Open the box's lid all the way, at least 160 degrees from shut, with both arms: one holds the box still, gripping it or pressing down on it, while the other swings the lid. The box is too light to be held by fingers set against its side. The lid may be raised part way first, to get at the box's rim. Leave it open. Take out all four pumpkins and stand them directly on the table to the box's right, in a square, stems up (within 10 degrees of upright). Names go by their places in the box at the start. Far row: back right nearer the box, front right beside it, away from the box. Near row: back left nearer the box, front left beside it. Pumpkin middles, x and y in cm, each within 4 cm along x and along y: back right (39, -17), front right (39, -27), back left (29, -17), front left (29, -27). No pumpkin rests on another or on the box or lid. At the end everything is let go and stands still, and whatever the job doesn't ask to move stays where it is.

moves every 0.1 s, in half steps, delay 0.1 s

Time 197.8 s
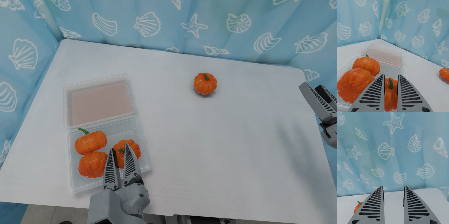C565 R605588311488518598597525507054e607573143 L475619277478541589591475534034e444559135

L499504506500500500472
L500502502500500500490
hold
hold
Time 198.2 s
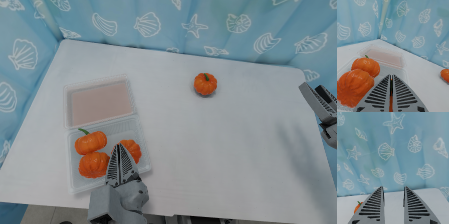C565 R605588311488518598597525507054e607573143 L475620278478540589591475534004e444560136

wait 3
L500488500
L500476500
L502450498e511486479
L502432496e514480471
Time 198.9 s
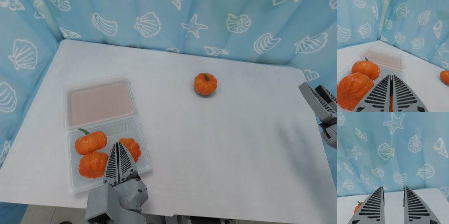C565 R605588311488518598597525507054e607573143 L474616279478540589591475533004e444559135

L503422494
L503422494
L504454497
L504486497e514498488
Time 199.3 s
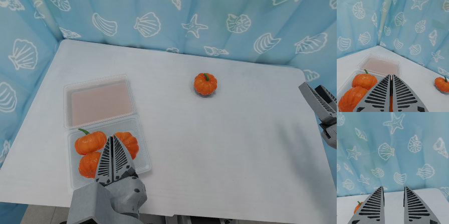C565 R605588311488518598597525507054e607573143 L474601279478540589591475534004e445556132

Le514502488
hold
hold
hold
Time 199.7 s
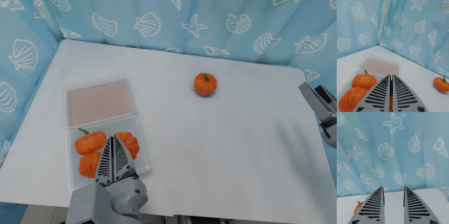C565 R605588311488518598597525507054e607573143 L475601279478541589591475534004e446556131

L524498515500510498500
L548498532502518496500
L561494542502522496500
L561496544502524496500
L561494546502524496500e487528537
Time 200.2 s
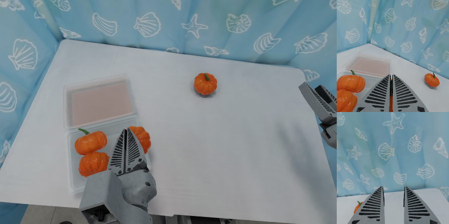C565 R605588311488518598597525507054e607573143 L484601284490541591594473522004e444558135

L559496544502524496500e489530539
L559492544502522496500
L559494544502522496500
L561492546504524497500
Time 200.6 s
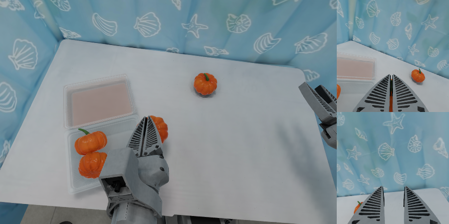C565 R605588311488518598597525507054e607573143 L497601292507540591595470506004e441564143

L557494545504524497500
L557494545502518498500
L557494545502514498500
L555490547502512498500
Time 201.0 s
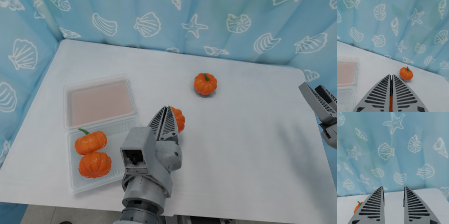C565 R605588311488518598597525507054e607573143 L509601300521539590594467492004e438570155

L555492547502512498500
L554492549504512499500
L555492547504512499500
L557490547502514496500
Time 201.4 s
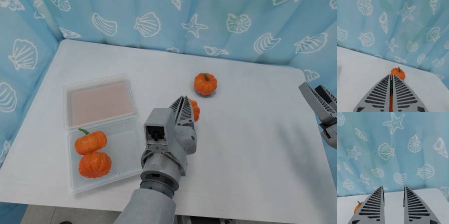C565 R605588311488518598597525507054e607573143 L521601307530538588593466483004e439577168

L559490548502514496500
L559492548502514496500
L559490546502514496500
L559492546502512498500
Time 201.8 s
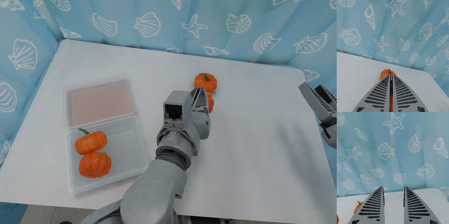C565 R605588311488518598597525507054e607573143 L533601315539537584590464474004e442582181

L559492546502512498500e529522562
L559494546504512497500
L559496546502512496500
L557500545502508498500
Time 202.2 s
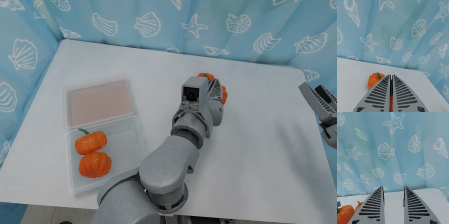C565 R605588311488518598597525507054e607573143 L545602323547536581586463466004e447586193

L557500545502506498500
L557504543
L557504545502504498500
L559504546
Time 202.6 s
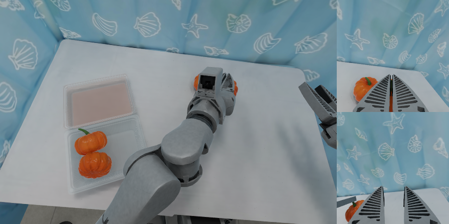C565 R605588311488518598597525507054e607573143 L557605331551535579585463462004e454588204

L557504547502504498500
L557506543
L553510541502504498500e543502540
L544524532
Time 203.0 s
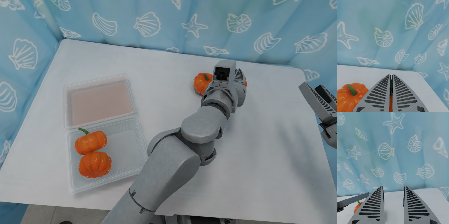C565 R605588311488518598597525507054e607573143 L568608339553535577584463460004e461589214

L534534522500504498500
L518524514
L509520511
L509522507
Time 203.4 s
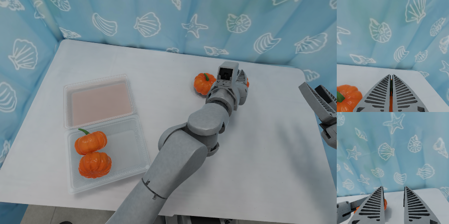C565 R605588311488518598597525507054e607573143 L573614342555535576583462458004e466589217

L507524505
L507520505
L506516503
L506510503502502498500
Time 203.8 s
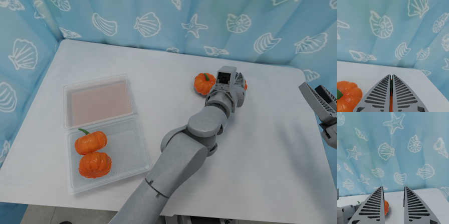C565 R605588311488518598597525507054e607573143 L574620343555534576583462458004e466589217

L504504502502502498517
L502502500500500500517
L502500500500500500510
hold
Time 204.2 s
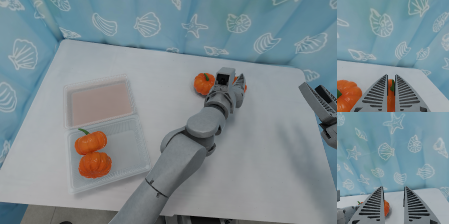C565 R605588311488518598597525507054e607573143 L574621344555534576582462457018e467589217

hold
hold
hold
L499488506500500500520
L497478512500500500520
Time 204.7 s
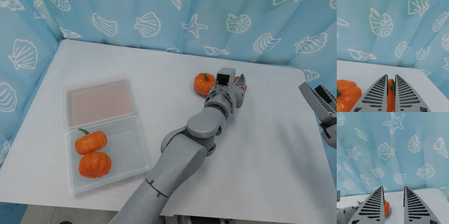C565 R605588311488518598597525507054e607573143 L575620343555534576582462457023e467589217

L497482510500500500512
L500492504
hold
hold
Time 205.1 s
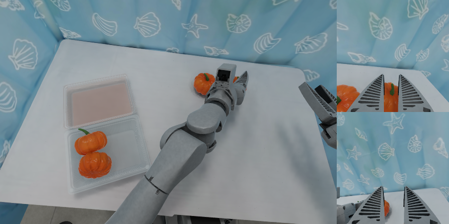C565 R605588311488518598597525507054e607573143 L574618345556534576582462457038e466588218

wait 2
L477468489
L454438478
L448450465500498502500
L451472456498498504500
L452480452497498506500
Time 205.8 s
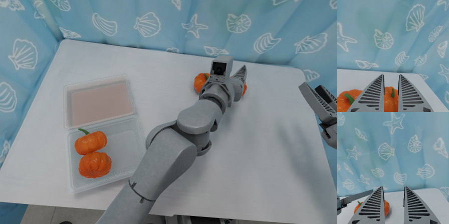C565 R605588311488518598597525507054e607573143 L566607341555533577582462458038e460588214

L449480453
L451480454498498504500
L449482453e478502453
L452480452498498504500
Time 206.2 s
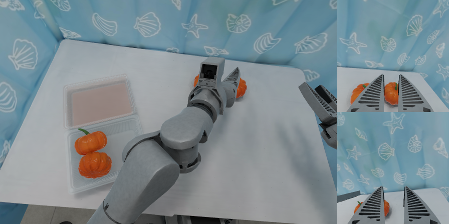C565 R605588311488518598597525507054e607573143 L555600333552535578584464460038e454587207

L456482450
L454482452496500503500
L452486452495498505500
L452488452497498506500
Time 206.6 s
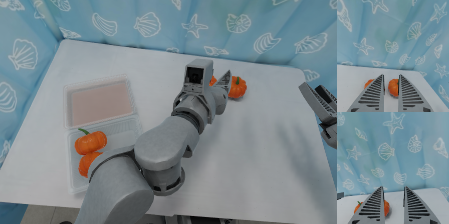C565 R605588311488518598597525507054e607573143 L545595325550537578585465462038e449586198

L452492452
L450500451497496508510
L450504450495494509510e492496453
L450506450495492509514
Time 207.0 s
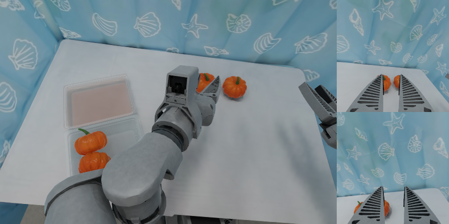C565 R605588311488518598597525507054e607573143 L534591316546540579588468464045e444584189

L450508450493492509510
L450512448493494509514
L448514451495494509510
L448516449495494509514e471466440
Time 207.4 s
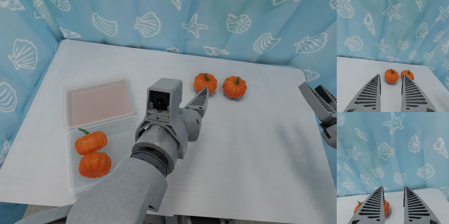C565 R605588311488518598597525507054e607573143 L522591308539545581592473471061e442582179

L448516447495492509510e469460440
L448516447495492509514
L450516448493494509510
L450516448493494509514
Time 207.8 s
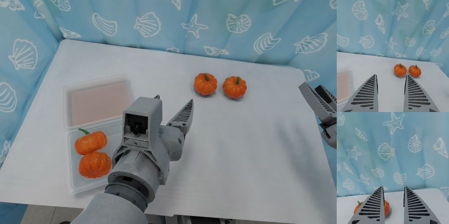C565 R605588311488518598597525507054e607573143 L510592299531549582595479477077e438575166

L448516449493492509510
L454520446493494509514e493450429
L452520448493494509510e495444425
L452526450493492509512
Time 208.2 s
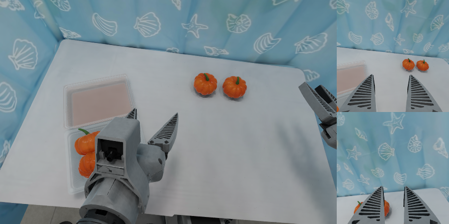C565 R605588311488518598597525507054e607573143 L498593290522553582597486483094e437568154

L454528450493492509509
L454532452493490511505e514452431
L454536452492488513500e511450441
L455540452492488513500
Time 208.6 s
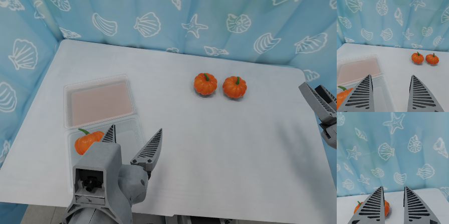C565 R605588311488518598597525507054e607573143 L488598281512558581599494490103e439560141

L457542452492488513500
L457544454491488511500
L457544456491488511500e502448466
L455544456492488513500e495446473
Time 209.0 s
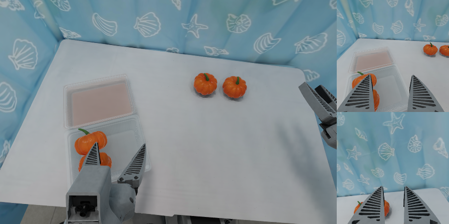C565 R605588311488518598597525507054e607573143 L477605273498562579600503499103e442552132

L455546454492488515500
L476532469495494507500
L477526475495494505500
L471530472495492507500
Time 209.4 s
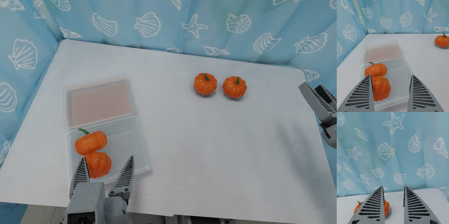C565 R605588311488518598597525507054e607573143 L470612267488564576599512506103e442545128

L471528474495492509500e483476504
L484518484497496506500e479478509
L490516487498498504500
L486516484498496504500
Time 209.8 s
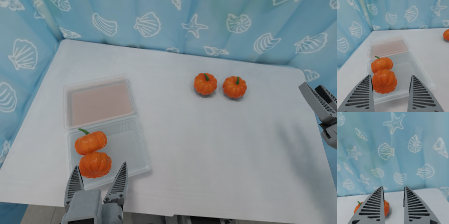C565 R605588311488518598597525507054e607573143 L465616263482564574598516510103e440541128

L486516486497496506500
L487512488
L489510491498498504500
L491510491
